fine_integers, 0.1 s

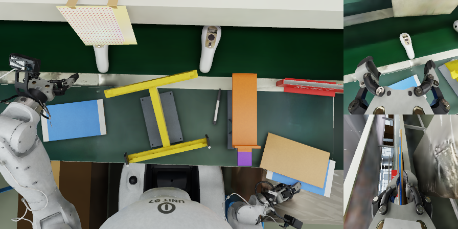R 58 -487 24, 39 -91 -13, -17 6 -98, 6. L 459 350 214, 80 -21 -56, -25 -97 1, 120. Camera 298 -12 962, 3 1 -100, 0 -100 -1
5799,-48708,2446,-5990,21528,-19433,646,45872,35036,21373,26545,-3290,14021,12020

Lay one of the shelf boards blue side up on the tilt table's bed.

5910,-49234,4340,-7314,22473,-19192,0,45872,35036,21373,26545,-3290,14021,12020
